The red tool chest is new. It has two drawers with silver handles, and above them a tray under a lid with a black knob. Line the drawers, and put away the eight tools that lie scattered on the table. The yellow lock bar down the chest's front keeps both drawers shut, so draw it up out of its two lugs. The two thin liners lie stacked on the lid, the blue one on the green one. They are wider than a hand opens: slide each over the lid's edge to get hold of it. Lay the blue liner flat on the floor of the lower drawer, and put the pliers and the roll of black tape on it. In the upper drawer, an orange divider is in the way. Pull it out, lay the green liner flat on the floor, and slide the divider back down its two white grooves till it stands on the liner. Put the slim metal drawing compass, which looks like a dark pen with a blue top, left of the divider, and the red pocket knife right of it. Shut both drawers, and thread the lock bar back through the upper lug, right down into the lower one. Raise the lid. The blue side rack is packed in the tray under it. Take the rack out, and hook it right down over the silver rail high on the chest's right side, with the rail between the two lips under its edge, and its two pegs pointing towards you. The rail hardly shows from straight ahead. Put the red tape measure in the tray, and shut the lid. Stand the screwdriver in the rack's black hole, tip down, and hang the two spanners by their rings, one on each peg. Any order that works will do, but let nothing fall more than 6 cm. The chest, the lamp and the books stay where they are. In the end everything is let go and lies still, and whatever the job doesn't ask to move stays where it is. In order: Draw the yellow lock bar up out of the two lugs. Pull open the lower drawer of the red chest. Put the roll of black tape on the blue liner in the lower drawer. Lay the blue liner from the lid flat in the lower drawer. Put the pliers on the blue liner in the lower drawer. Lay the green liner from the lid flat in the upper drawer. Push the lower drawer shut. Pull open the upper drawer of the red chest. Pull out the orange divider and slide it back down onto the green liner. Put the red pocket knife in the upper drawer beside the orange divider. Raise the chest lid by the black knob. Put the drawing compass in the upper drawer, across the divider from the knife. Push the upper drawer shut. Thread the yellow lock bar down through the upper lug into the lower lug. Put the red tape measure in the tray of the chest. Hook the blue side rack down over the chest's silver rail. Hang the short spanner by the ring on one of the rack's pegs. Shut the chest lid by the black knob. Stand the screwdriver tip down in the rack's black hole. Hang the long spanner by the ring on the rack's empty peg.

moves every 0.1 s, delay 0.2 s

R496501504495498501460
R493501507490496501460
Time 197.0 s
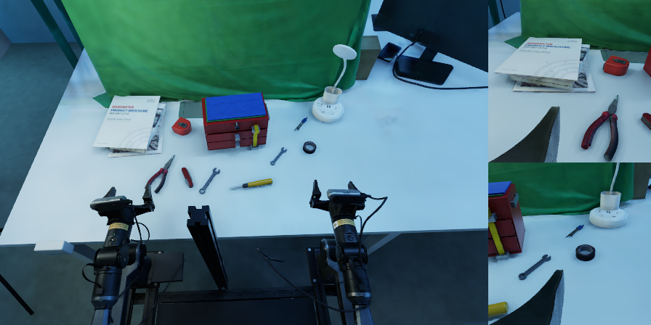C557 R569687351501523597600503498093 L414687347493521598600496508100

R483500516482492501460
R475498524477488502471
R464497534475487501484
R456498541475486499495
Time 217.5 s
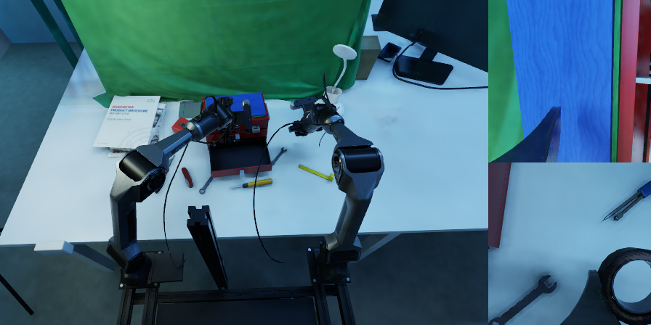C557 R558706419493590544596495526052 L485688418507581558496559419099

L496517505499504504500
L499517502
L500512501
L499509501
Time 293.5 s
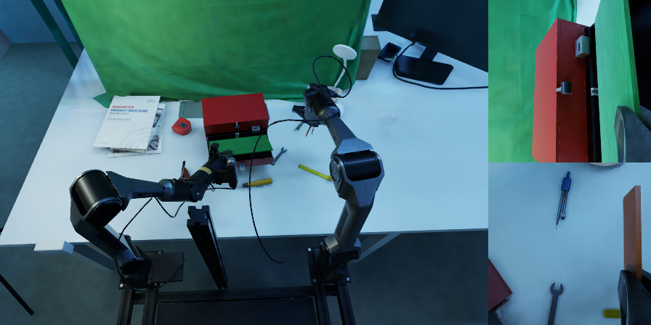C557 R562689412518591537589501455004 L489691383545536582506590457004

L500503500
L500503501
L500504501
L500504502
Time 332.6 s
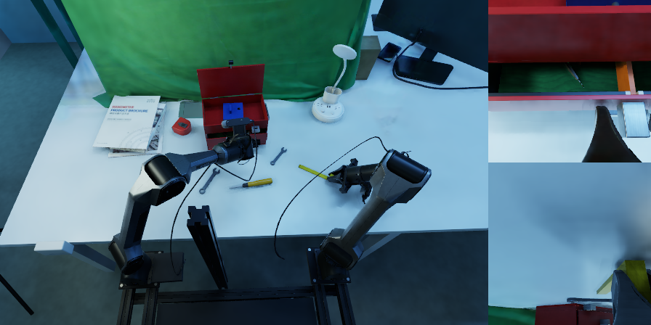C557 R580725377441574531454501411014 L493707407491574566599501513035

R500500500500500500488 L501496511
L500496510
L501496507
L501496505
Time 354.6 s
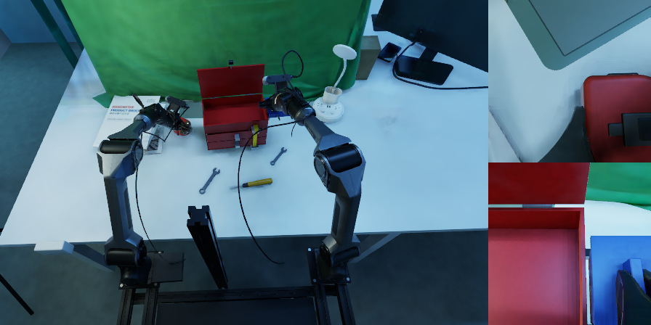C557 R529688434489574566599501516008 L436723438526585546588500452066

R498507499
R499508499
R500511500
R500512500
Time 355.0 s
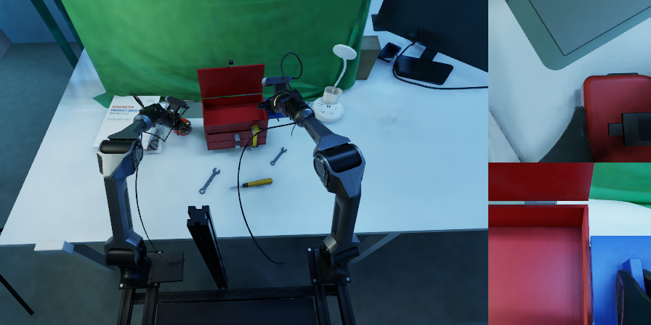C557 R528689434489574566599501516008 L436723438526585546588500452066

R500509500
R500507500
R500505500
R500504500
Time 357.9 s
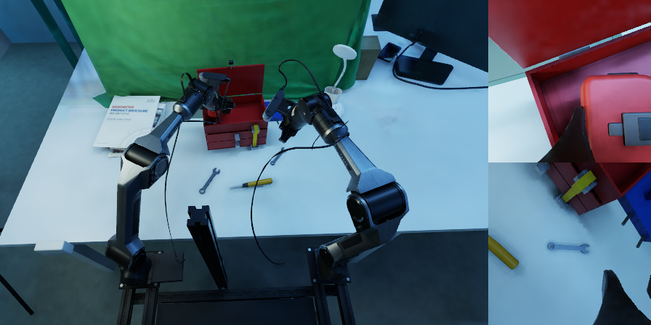C557 R535669389487589544541465584028 L478686430514583554597498477066

R505531481492468477500 L505477502506500497490
R503540500493468477500 L506478502505500497490
R502548513492467477500 L506478502505501498490
R500554523493467477500 L505479501505501498490
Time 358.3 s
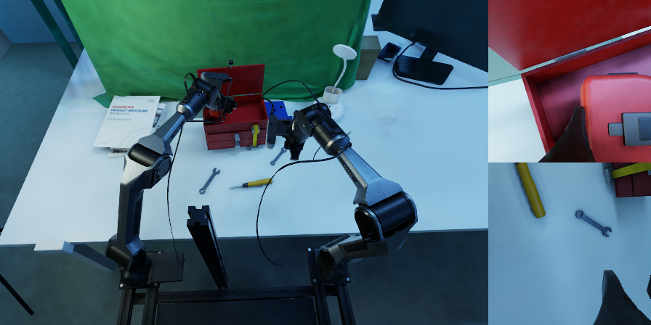C557 R536676381494594534499465594028 L478686431513583555598499479066

R498555529494467478500 L503486500503501499490
R497555532494467478500 L501491500
R497555533494467478500 L500493500
R497551534495468479500 L500495500
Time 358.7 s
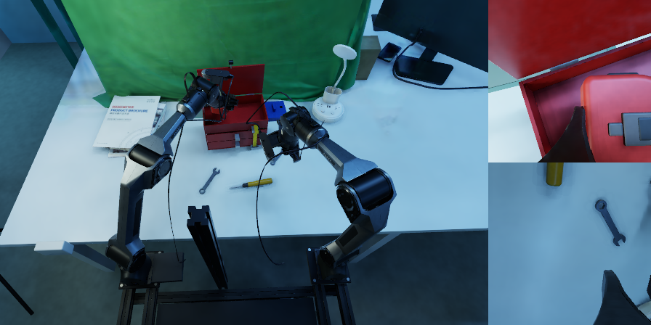C557 R535698391509596526452482586028 L479682432515581557598498478066

R497547534496469481500 L500498499
R497536527497475485500 L500499499
R498526521498481488500
R499512512499489493500
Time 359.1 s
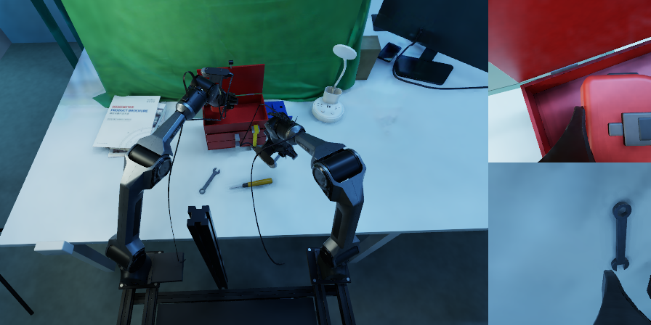C557 R534714400519595525427497568028 L479680432515580558598498478066

R499503506500495497500
R499499503
R499498502
R500498502
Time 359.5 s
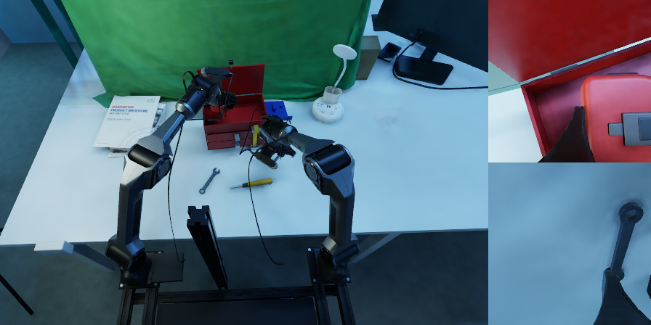C557 R533717403522594526421501561028 L479680431515580558598498478066

R500498501
hold
hold
hold
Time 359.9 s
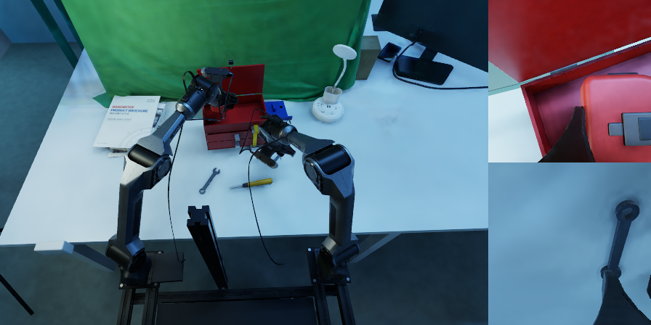C557 R533717403521594527420501560028 L479680431515580558598498478066

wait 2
R501508501 L499511501498500501490
R501517501 L499521501496499502490
R501524501 L499534501494499503490
R501529500 L499545502493500504490
R501528498 L499545502494500503490
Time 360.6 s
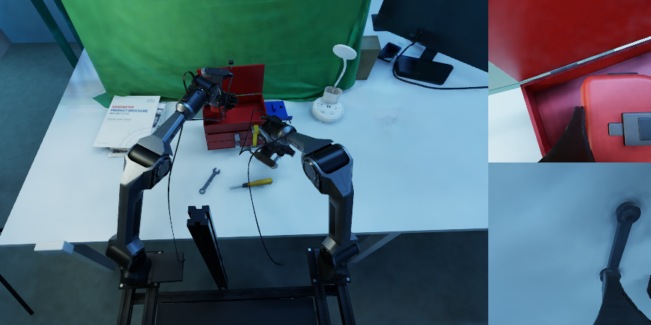C557 R533720404521594527420501560028 L479682431514581557598498478066

R501525498 L499539503496499501490
R501516498 L499524504
R502509498 L498513505
R502506497 L497508505
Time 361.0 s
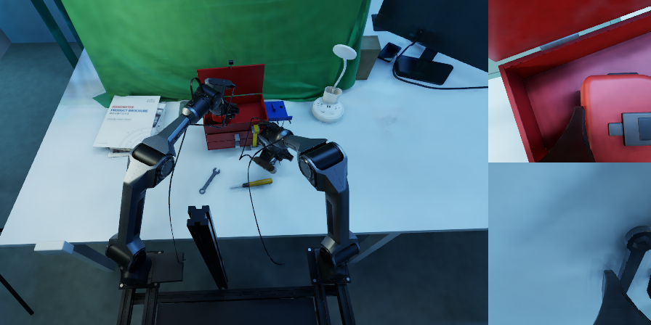C557 R533727404522594527420501560028 L480694430512585551597500477066

R502506496 L497507505
R502506496 L496507505500499500514
R502506496 L496507504500499500512
R502505496 L497507503500499500509
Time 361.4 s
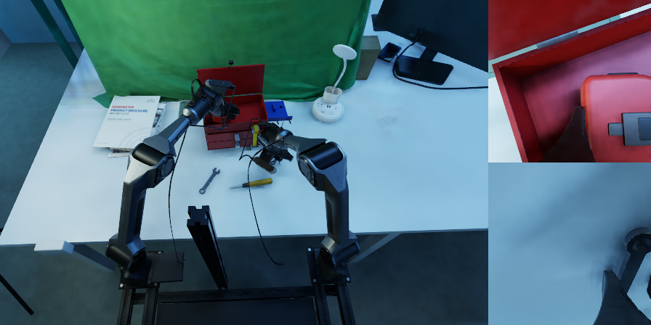C557 R533727404521594528420501560028 L480694431513584553597499478072

R501505496 L497508501
R502505496 L498508499
R502505496 L499507498
R501505496 L500506498
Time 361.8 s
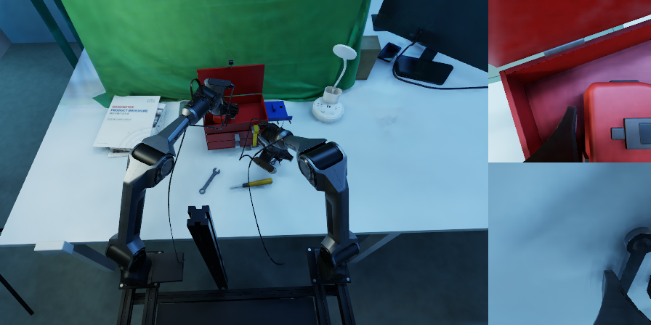C557 R533727404521594528420500560028 L479694432513583554598499478076

R501505496 L500505498
R502505496498501500472 L500503499
R502505496498501500472 L500502499
R501505496498500500487
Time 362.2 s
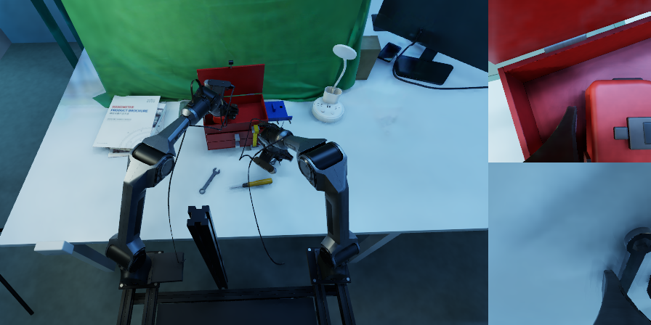C557 R533727404521594528420501560012 L479695432512584553598499478076

R501505497498501500492
R501505497499501500492
R501504497499501500492
R501504497
R501504497
R501504497
R501504497
R501504497
R501504497
R501504497
R501504497
R501504497
R501504497
R501491497 L501489499
R501478497 L501477498
R504463494 L502455500506498500500
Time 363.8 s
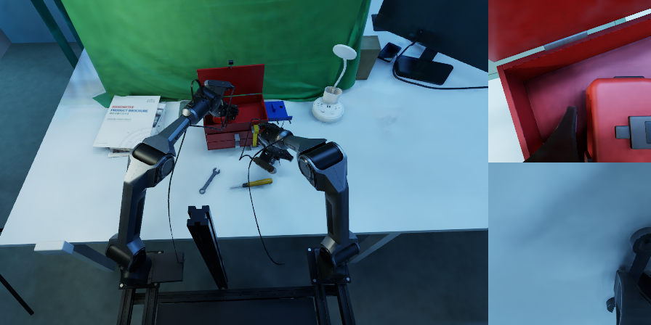C557 R533727404521594528420501560010 L478695431511585552598500479076

R506448492 L504436502512497499500
R506452496506509509492 L507422504523493498500
R505464499511517516492 L508411506532490497500
R506477499513524522492 L509407508537488496463
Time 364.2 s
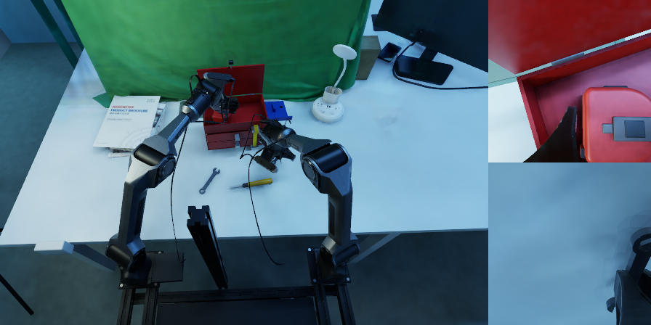C557 R534718401521594526421501561010 L479682432508580560598503483076

R505484500513527524492 L509410509539488495463
R504485501514529525492 L509427510538488496478
R504484502514529525492 L510440510537488496500
R504482504514529525492 L513464512534490496500
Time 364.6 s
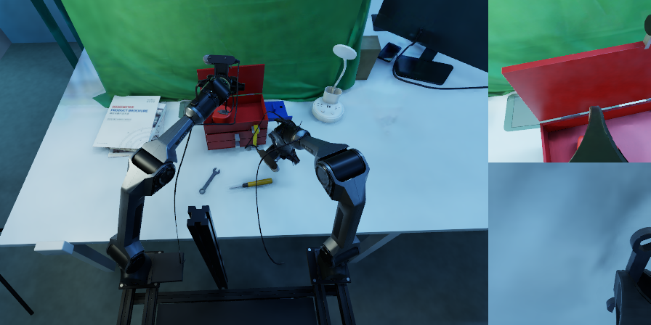C557 R538716398508595531444479580010 L482655436498549587600506499040

R505481506514529525492 L517485514530491497500
R504480508514529526492 L518504513522494498500
R504479510514529526492 L516513510516496499500
R503478512514529526492 L510508504509499500500
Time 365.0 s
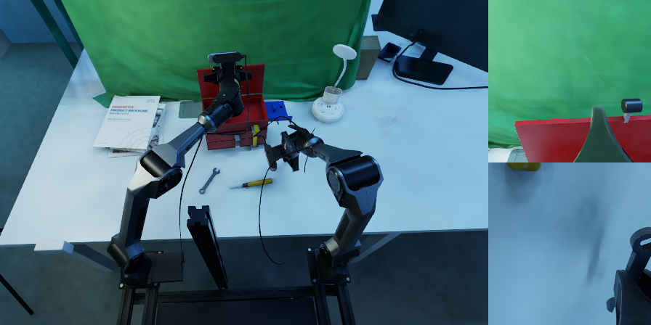C557 R541715397496592540481460590010 L486647440488516598599502512040

R502478513514529527492 L504501501505500500500
R502477513514529527492 L501497504
R503477514514528527492 L499497509
R503475516514528528492 L499497514
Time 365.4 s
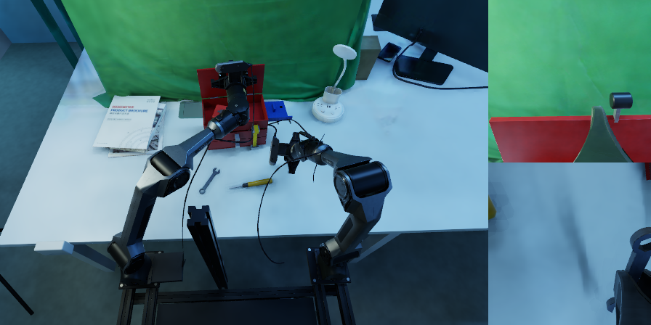C557 R542714397488585551522452585010 L488650442487509599599501513040

R503474516514527528492 L497497518
R504473517514527528492 L497497517
R504473518515526529492 L497498514
R504472518515526530492 L498497509
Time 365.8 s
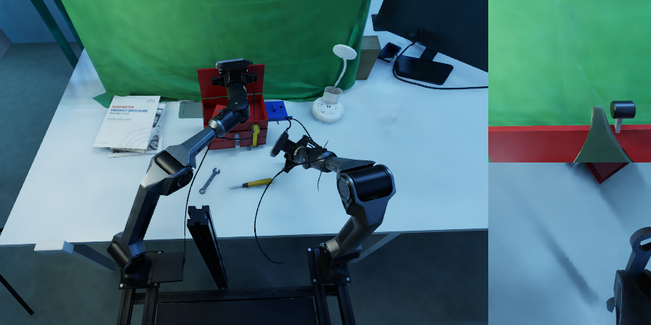C557 R543712399484576563560457567010 L488651447487508599599501513040

R503472518515524529492 L500497504
R503472518515523529492 L500496502
R503474518515523530492 L500496501
R502478516514521528492 L500496501
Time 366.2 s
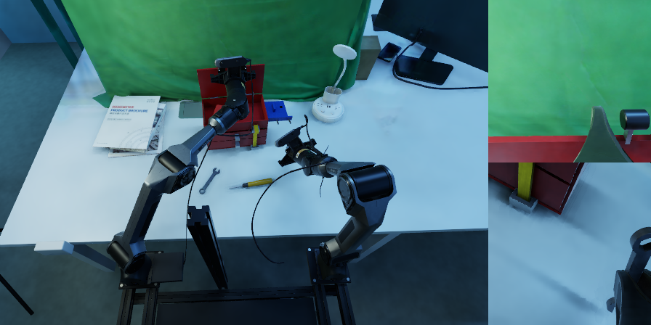C557 R545709403483563576587474541010 L487651449486509599599501514040

R501480515513519526492 L500496501
R500482520510512517492 L500496501
R500484526508507510492 L500498501
R498485522506502504492 L500499501500500500468
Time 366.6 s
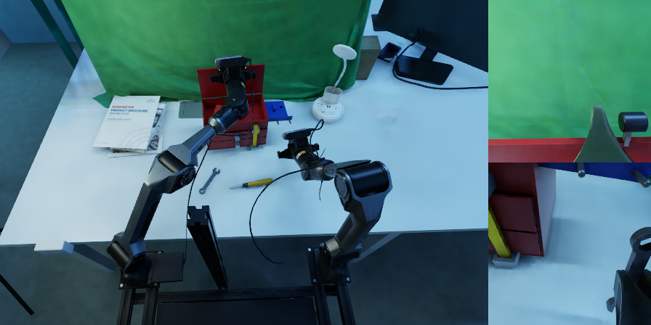C557 R546707406487551585599497517010 L487650449487508599599501513040

R497482517506501502492 L500500500500499500468
R499481512506500502492 L500500500500499500482
R499481511506500501492 L499500500500499500493
R499482510506500501492 L499500499500500500493
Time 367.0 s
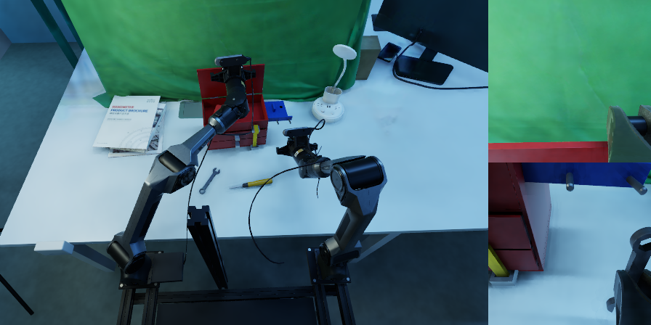C557 R545708409487551585599499515010 L487650449487508599599501513016

R498482510506500501492 L500500499500500500493
R499485508505500501492
R499488505504500500492
R500492503
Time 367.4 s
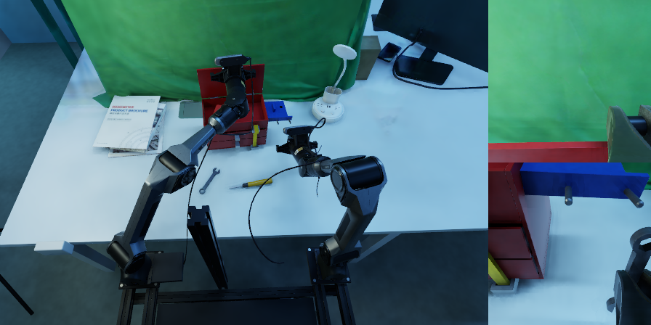C557 R545706411487548587599500515010 L487650449487508599599501513016

R500495501
R500497500
R500498500
hold
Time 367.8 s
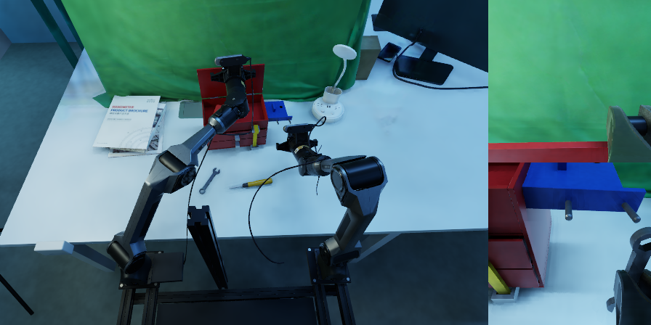C557 R545704412487547587599500515010 L487650449487508599599501513016

hold
hold
hold
R500501503 L502501491497500499490
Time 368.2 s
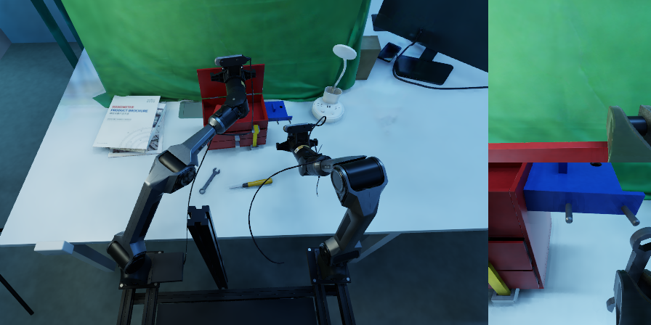C557 R545704412487546588599499515010 L487650449487508599599501513016

R499501507 L504501481495500499490
R499501509 L506505469492500499490
R500505508 L506509461490500499490
R500508505 L506508467492500499490
R500509502 L506512468492500499490
